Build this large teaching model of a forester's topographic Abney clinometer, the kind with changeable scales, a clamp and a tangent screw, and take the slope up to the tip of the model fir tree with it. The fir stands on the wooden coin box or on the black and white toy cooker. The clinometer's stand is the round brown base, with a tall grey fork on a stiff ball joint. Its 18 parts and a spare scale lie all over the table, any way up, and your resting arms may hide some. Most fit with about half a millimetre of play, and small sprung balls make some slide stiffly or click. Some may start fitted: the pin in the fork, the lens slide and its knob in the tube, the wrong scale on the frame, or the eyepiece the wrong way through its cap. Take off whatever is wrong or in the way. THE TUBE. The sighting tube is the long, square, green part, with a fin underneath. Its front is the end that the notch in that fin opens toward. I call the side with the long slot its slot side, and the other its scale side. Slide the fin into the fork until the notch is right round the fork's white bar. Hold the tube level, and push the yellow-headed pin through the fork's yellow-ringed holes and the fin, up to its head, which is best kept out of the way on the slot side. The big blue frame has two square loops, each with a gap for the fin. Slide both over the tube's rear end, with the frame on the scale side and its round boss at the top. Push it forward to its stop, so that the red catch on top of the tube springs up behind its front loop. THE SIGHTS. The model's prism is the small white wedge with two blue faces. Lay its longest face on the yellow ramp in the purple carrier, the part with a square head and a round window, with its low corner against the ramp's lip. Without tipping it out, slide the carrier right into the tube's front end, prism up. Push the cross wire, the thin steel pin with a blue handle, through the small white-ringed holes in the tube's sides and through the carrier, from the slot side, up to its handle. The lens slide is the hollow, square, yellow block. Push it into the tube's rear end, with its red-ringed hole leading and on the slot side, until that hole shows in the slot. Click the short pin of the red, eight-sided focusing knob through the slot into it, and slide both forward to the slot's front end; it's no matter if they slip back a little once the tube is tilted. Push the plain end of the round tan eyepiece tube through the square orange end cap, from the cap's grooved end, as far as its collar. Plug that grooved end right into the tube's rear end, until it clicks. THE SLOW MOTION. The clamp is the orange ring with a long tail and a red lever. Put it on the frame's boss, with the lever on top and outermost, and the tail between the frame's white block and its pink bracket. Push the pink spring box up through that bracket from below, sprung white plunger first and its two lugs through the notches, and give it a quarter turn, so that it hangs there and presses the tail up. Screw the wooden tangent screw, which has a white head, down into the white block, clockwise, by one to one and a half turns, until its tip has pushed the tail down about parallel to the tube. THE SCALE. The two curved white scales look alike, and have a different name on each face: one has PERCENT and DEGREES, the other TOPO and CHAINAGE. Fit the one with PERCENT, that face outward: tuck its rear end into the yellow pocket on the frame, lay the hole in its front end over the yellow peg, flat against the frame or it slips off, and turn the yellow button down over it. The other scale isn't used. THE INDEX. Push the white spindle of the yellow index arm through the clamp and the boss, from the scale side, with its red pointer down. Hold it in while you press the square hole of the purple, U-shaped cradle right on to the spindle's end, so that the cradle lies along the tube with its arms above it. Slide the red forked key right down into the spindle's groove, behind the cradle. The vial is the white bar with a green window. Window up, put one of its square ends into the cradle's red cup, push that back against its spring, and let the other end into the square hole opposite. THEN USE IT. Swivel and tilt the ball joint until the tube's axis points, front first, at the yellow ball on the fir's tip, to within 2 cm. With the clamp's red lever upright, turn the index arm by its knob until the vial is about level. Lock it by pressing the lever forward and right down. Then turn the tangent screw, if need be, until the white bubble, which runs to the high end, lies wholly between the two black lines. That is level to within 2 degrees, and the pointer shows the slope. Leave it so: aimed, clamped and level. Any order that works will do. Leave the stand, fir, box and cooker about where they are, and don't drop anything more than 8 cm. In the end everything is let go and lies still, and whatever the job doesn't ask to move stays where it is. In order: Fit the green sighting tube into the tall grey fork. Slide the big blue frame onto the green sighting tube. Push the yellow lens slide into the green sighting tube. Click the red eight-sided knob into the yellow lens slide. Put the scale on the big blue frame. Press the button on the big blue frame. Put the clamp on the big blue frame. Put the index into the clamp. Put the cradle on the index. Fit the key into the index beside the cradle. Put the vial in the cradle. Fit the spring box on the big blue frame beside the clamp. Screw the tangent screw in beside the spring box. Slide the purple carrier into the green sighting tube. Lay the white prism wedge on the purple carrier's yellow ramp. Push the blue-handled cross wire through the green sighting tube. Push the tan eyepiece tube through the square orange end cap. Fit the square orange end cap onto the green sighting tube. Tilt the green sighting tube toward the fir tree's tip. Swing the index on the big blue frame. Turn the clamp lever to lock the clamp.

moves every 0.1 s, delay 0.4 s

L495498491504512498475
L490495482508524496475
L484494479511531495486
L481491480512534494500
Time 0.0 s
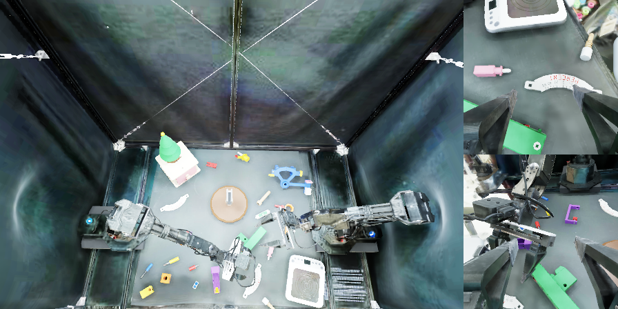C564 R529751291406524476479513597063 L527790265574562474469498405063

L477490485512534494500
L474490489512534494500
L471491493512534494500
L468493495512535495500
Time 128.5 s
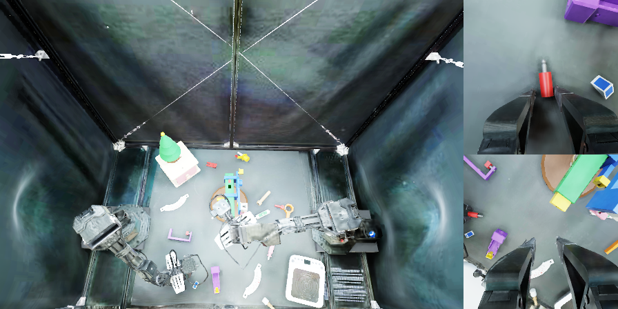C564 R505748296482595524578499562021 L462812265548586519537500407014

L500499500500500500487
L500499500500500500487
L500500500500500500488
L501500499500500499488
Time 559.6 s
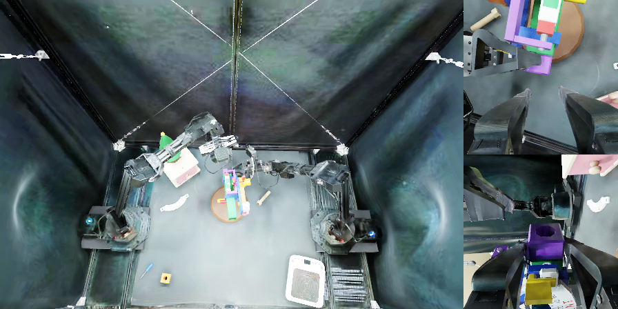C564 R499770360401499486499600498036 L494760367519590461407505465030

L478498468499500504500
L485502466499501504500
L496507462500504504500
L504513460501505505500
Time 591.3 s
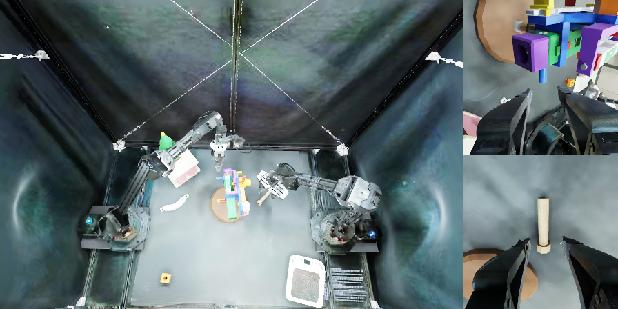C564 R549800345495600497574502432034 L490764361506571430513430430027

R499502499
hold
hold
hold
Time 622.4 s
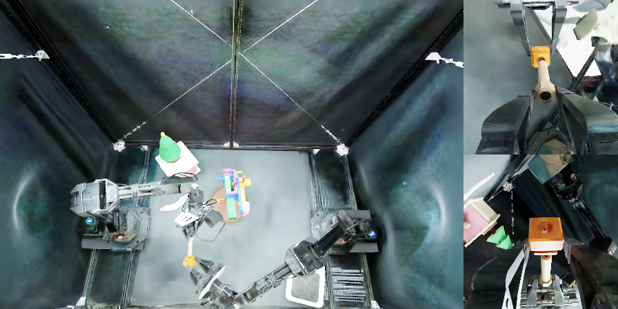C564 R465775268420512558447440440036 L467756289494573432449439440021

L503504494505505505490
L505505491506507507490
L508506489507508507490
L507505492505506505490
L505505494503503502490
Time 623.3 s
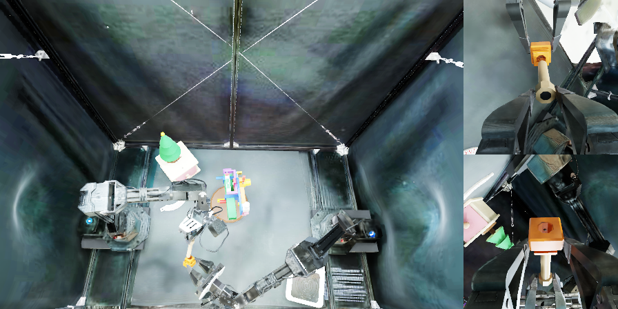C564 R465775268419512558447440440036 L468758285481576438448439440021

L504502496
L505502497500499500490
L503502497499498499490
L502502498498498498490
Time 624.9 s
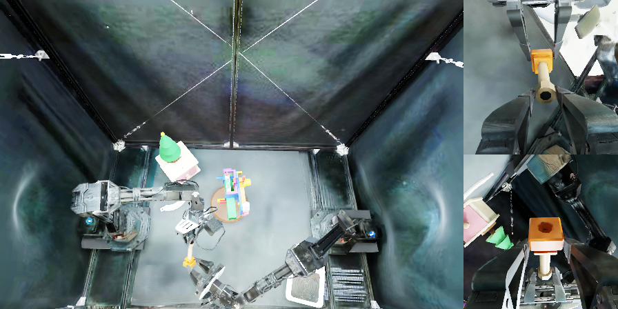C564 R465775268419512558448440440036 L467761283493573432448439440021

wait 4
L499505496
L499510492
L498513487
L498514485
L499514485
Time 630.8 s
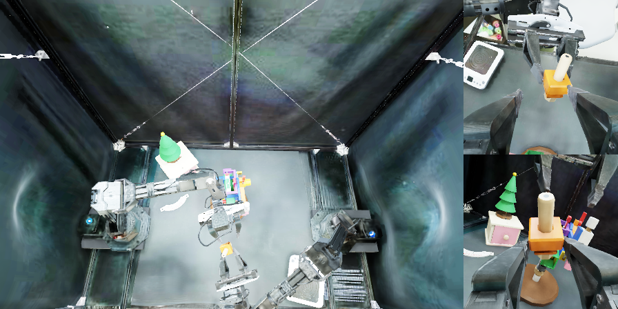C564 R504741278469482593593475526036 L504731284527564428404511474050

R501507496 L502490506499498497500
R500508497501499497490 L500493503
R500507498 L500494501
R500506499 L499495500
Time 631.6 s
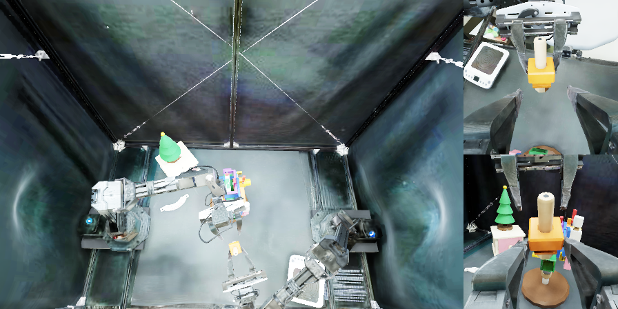C564 R509736278470482594595486528036 L505729286530563428405513472050

R500502500
R500502500
hold
hold
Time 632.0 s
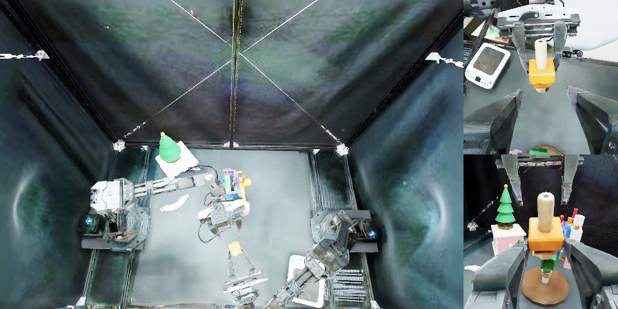C564 R509736277469482593595486528036 L505728286530563428405514472050

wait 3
L502505495
L505509490502500501500
L504509490
L503511487
L505513487
L504513489
L503515489499501503500
L503516489499501503500
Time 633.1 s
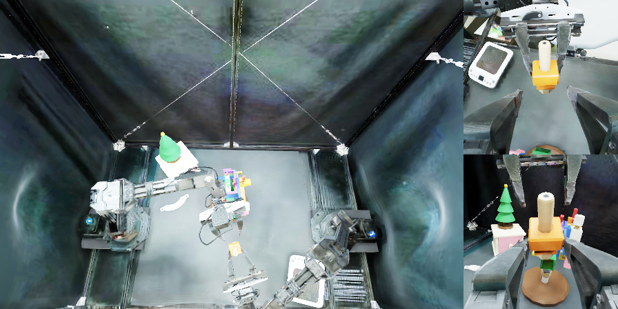C564 R509736277469482593595485528036 L507729285532564430406516471050

L502516489500501503500
L502515490500501503500
L502516490500501504500
L502516490500501504500
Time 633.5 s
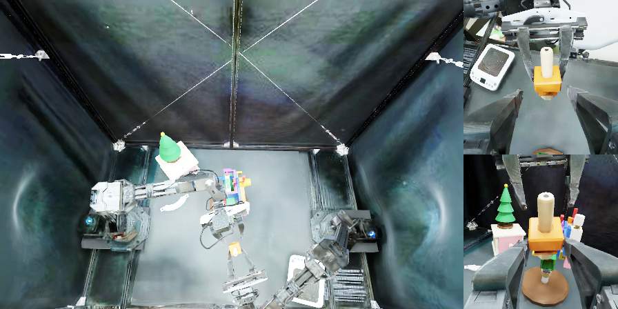C564 R509737277469482593595485528036 L508730283533563430406517470050

L501515491500501503500
L500514492499501503500
L500512494499501503500
L499510494500502503500
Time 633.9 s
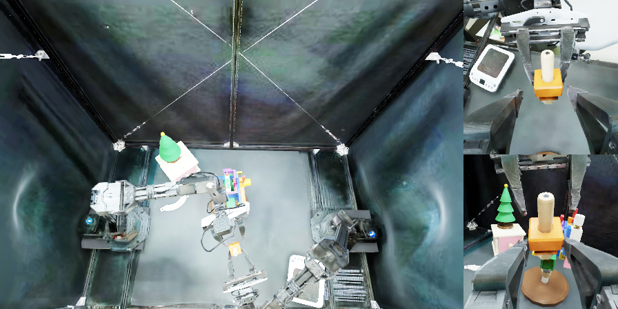C564 R509737277469482593595485528036 L509731281533563430406517470050

L500510495500502503495
L500510495500501503495
L500508496
L500505497
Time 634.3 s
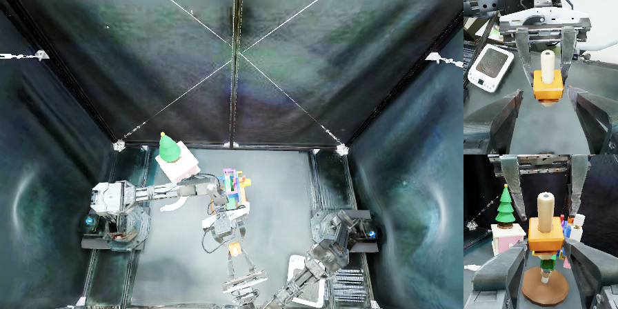C564 R509737277469482593595485528036 L509732281533563430406516470050

L499504498
hold
L500501501500500500489
L500501500500500500488
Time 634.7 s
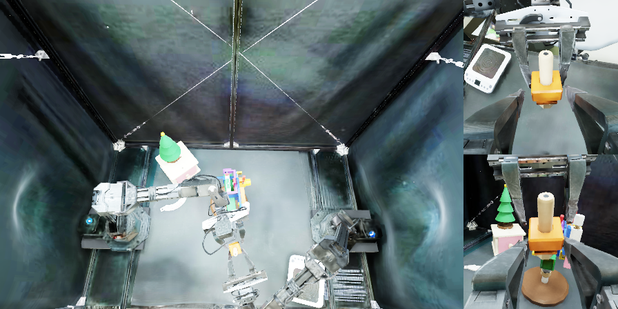C564 R509737277469482593595485528036 L509734279531564430405515471045

L500501500500500501493
hold
hold
hold
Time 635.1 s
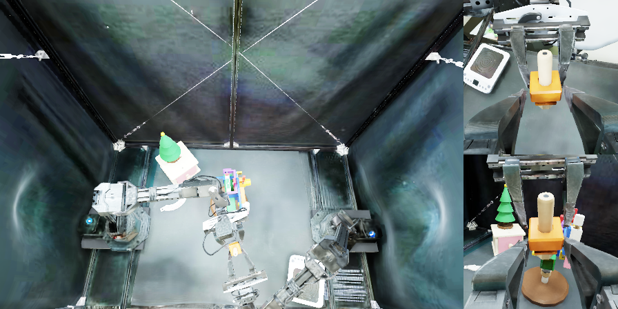C564 R509737277469482594595485528036 L509735279531564430405514471036

L501498500500500500464
L500499500500500500465
L501499500500500499465
hold
hold
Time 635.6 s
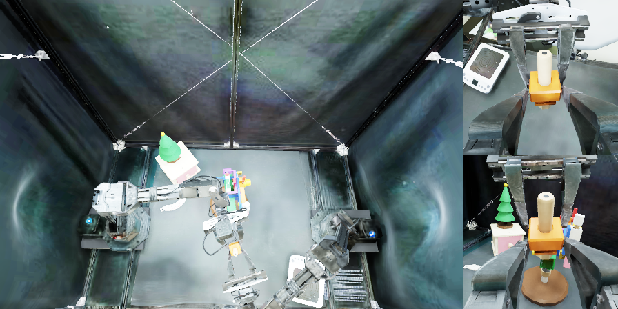C564 R509737277469482594595485528036 L509735279531564430405514471036

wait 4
R500500500500500500514
R500500500500500500514
R499499500500500500512
hold
hold
L498499500
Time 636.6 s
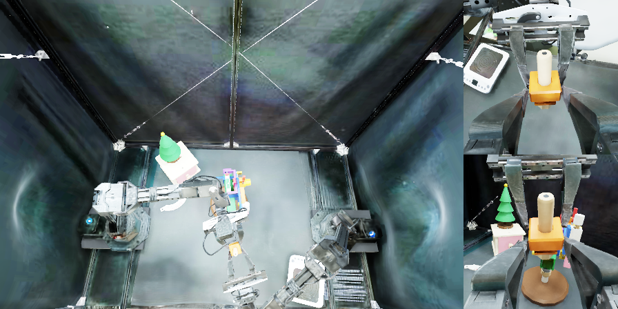C564 R509736277469482593595486529047 L509735279531564430405514471036

L499500500
R502503493
R504504486
R505503482
R504502486
R504501488
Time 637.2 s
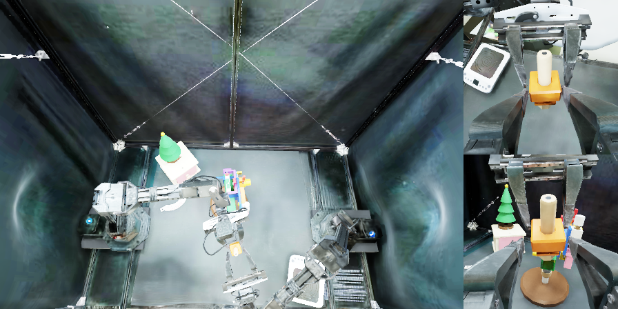C564 R509737277469482593595485528048 L509735279531564430405514471036

R504501490
R503501491
R504501490
R504501490
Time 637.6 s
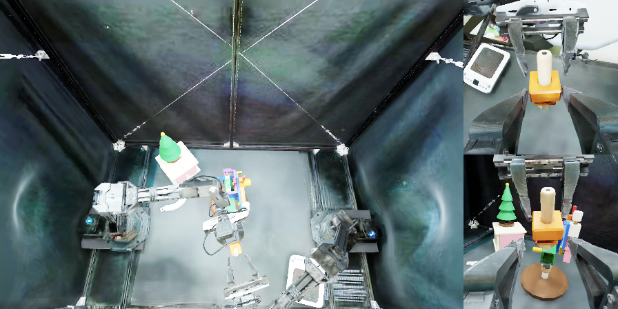C564 R511738272469482593595485529048 L509735279531564430405514471036

R504501490
R502501492
R501500495
R501499498
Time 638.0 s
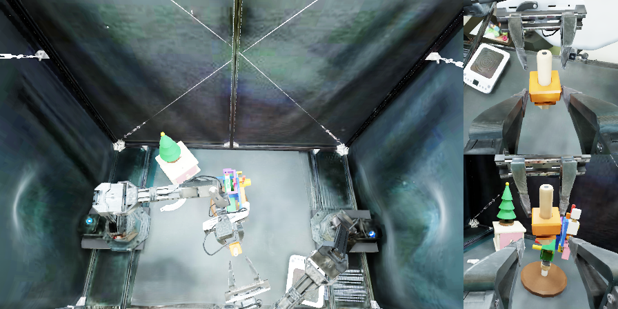C564 R512738269469482593595485528048 L509735279531564430405514471036

hold
hold
R501499499
hold
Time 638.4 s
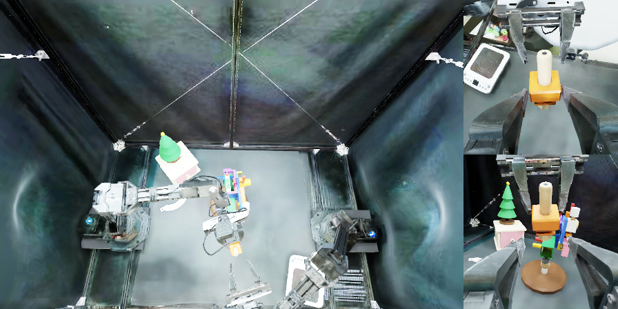C564 R512739268469482593595485528048 L509735279531564430405514471036

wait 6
R502501504503494504500 L499512501506502504490
R503503506506487508500 L498524502512503507490
R507502511506482510500 L499531503517504509490
R510501513505480510500 L500534503519505509490
R513505515503479508500 L500532505520505509490
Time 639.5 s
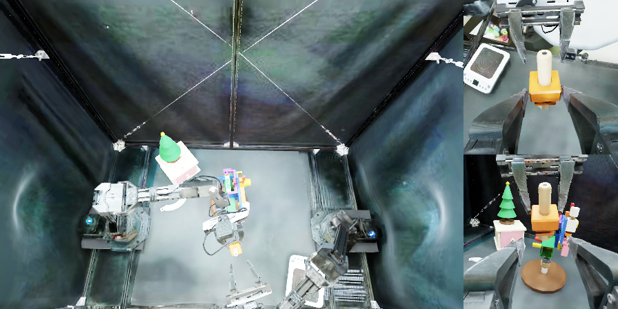C564 R512740268468481593594486530048 L508736280530566431405514472036

R514508517502478507500 L500532507520504509490
R517513519501478504500 L501530508521504508490
R520516521500478503500 L502528510521504507490
R523520522498478500500 L502524511521503506490
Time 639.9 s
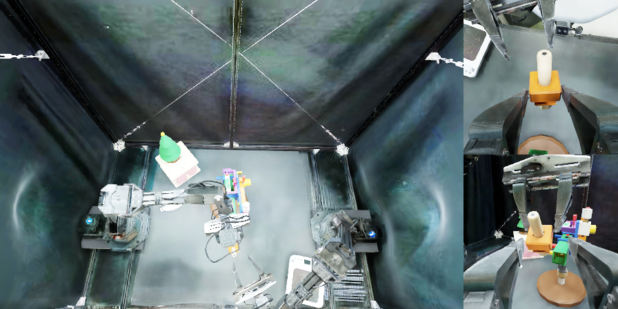C564 R514742272450471582586495551048 L507747282518582445402508480036

R525522524497479498500 L503520511520502506490
R520517518497485498500 L503514509515501504490
R513517523496487497500 L504512508514501503490
R509519530495486495500 L505511510516501503490
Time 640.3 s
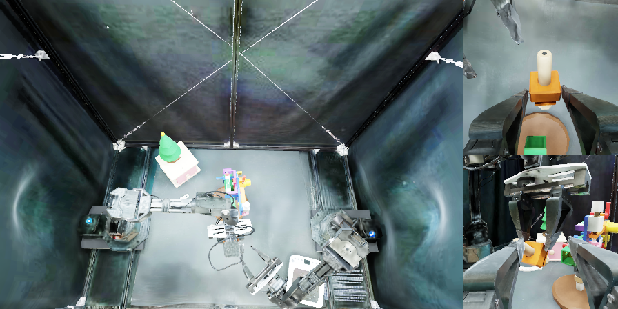C564 R520748278432468566569501572048 L506758285507594467401502486036

R507518531496489495500 L505510509515500502490
R506518535495491494500 L504508508515501502490
R506520532495492493500 L505506509516500502490
R505519531495493492500 L505506509515500502490
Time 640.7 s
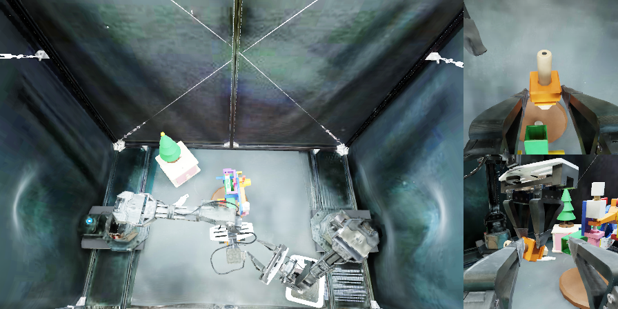C564 R525753285419474552553505585048 L506763289501599484401499488036

R505513521498496494500 L504503506510500501490
R506513517499497495500 L505501506510500500490
R508514515498497495500 L506501507512499499490
R508514517498497495500 L506501507512500499490
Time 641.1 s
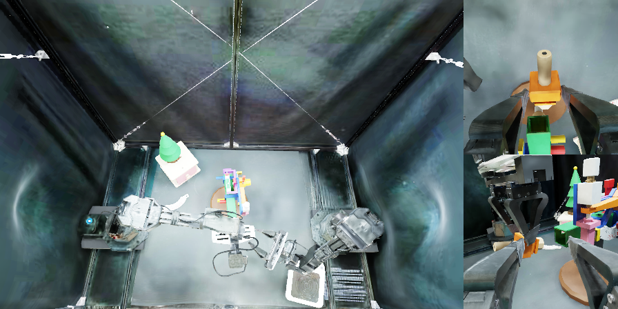C564 R525759295412483544543509590048 L507766292497600501401497488036

R508513516498498495500 L505501504511500500490
R506510512500500496500 L505500506509500500490
R505507508 L504499508507499499490
R504506506 L503498510506499499490
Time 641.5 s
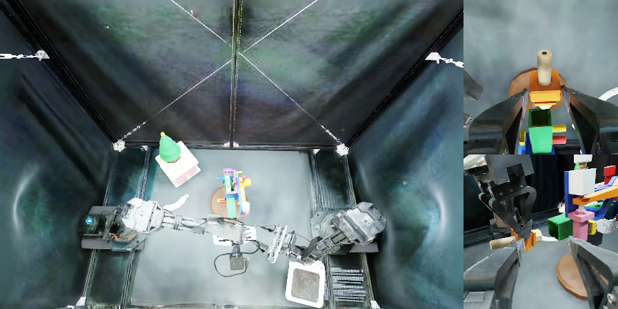C564 R526761298409488540539510592048 L507767295496599513401498489036

R504506506 L503499510505499499490
R504505506 L503498510505500499490
R504506506 L502499507504500499490
R503504505 L502499505503499499490
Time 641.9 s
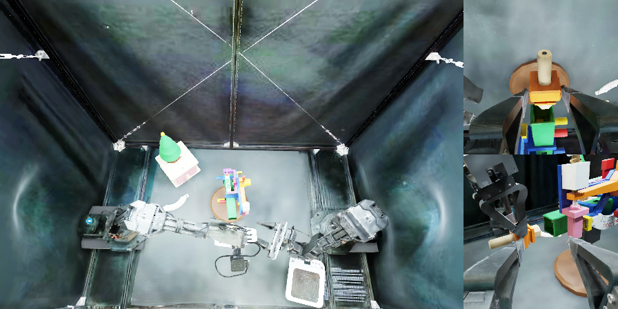C564 R526762300409490539538511592048 L508767296496598520401498489036

R502503504 L502501504
R501503502 L501500503
L501500503
L501501503
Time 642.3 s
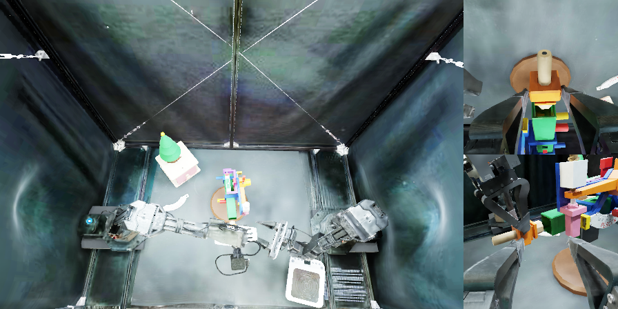C564 R527763301409491540539509592048 L508767298496597523401499489036

L501500502
hold
hold
hold
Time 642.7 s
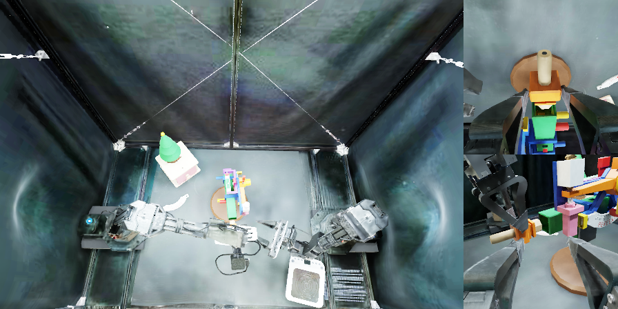C564 R527763301409491540539509592048 L508767299496597524401499488036

hold
hold
hold
L500499504
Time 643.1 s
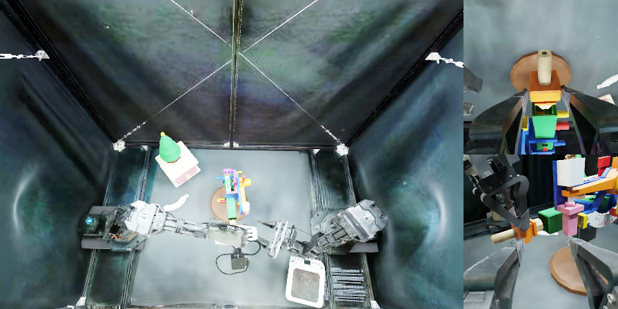C564 R527764301409491540539509592048 L508767299496597525401499488036

L500499509
L500499512
L498499514
L497499513
L497497510
L497496510
L497496511
L497496512
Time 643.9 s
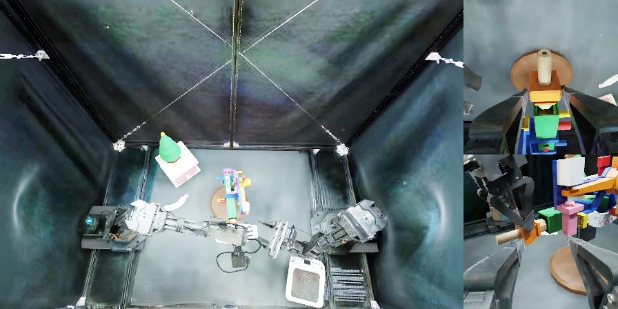C564 R527764301409491540539509592048 L509768301496597525401499488036

L497496513
L497496514
L497495516
L497496519
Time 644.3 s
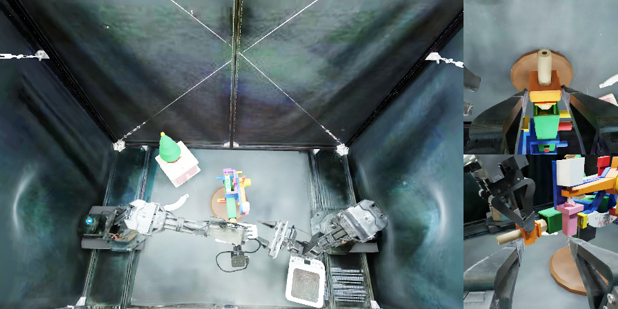C564 R527764301409491540539509592048 L509768301496597524401499489036

L496497518
L497496518
L497496519
L497496518
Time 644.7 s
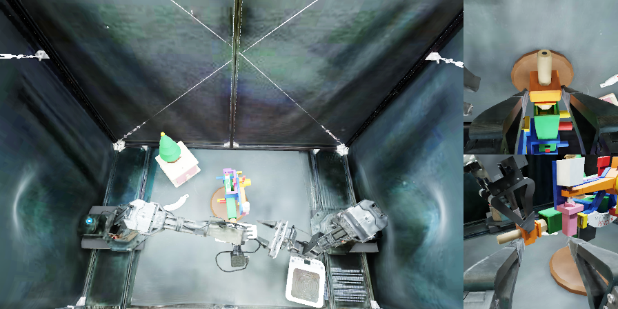C564 R527764301409491540539509592048 L509768301497597524400499490036

L497496518
L498496518
L498498515
L498498504
L499498504
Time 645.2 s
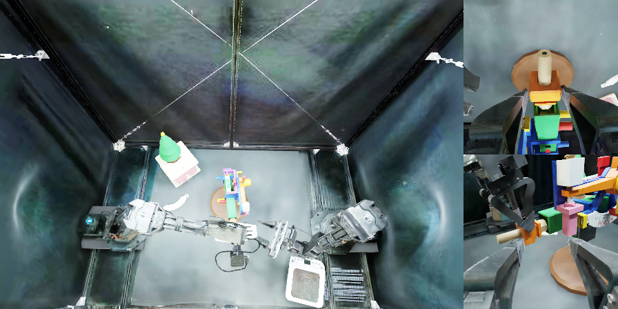C564 R527764301409491540539509592048 L508768302497597524400500490036

L499498503
L499499503
L499498503
L500498503
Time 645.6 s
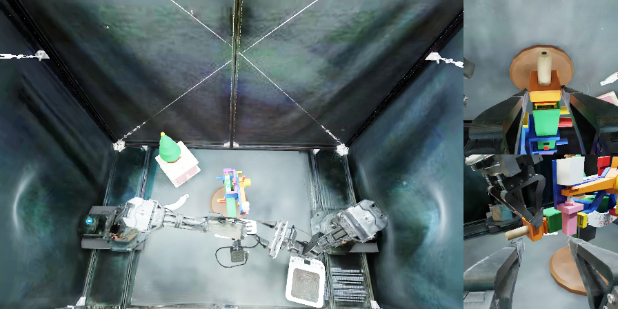C564 R527764301409491540539509592048 L508768304497597524401499489036

L500499503
L500499503
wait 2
L500499502
L500500502
L500500502
L500500502
L500500502
L501500502
L501500499
L501500496
L501500495
L501500493
L502500490
L502500489
L503501489
L503501487
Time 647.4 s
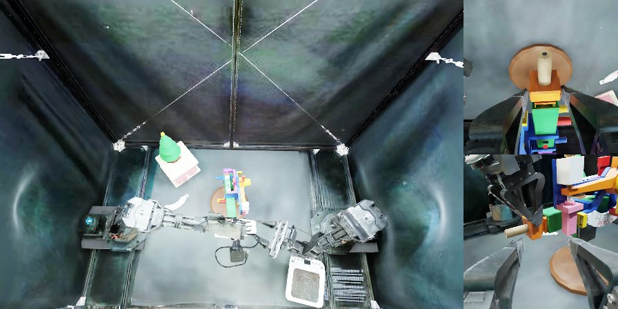C564 R527764301409491540539509592048 L507767305496597524401499489036

L502500488499501499490
L501499489501501499490
L501498487
L502499484
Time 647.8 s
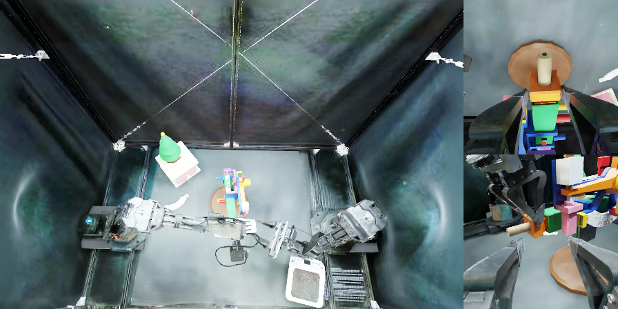C564 R527764301409491540539509592048 L507767306496596526401499487036

L502500483
L502500483
L502500483498502499490
L502500483498502499490
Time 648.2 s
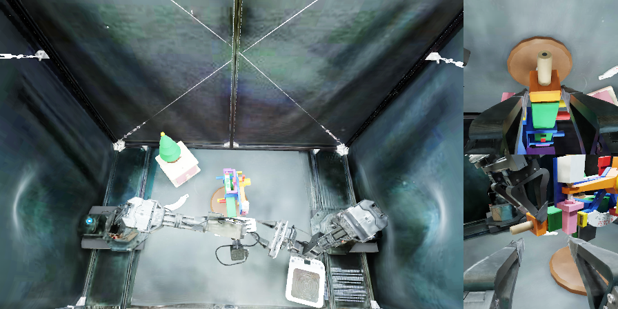C564 R527764301409491540539509592048 L507766307496596528401500486036

L502500485
L502500485
L502500486
L501501488
L501501492
hold
